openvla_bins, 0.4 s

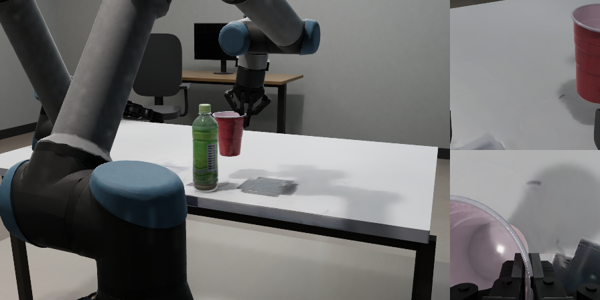R 53 -80 1377, -11 89 43, 99 14 -3, 3. L -195 -93 1341, 74 19 65, 62 18 -76, 85. Camera 405, 0 -97 -23

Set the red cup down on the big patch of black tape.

180 152 81 128 128 128 1 128 128 128 128 128 128 255
